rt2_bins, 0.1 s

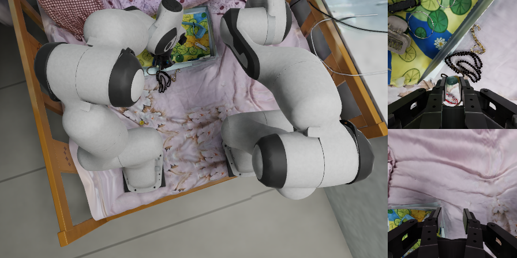R 340 -249 274, 0 0 -100, -100 4 0, 34. L 366 89 105, -19 26 -95, -79 -61 -2, 19. Camera -102 9 1214, 15 -2 -99, -14 -99 0

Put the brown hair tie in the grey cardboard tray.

0 128 128 128 128 128 128 154 138 125 126 128 128 128 255
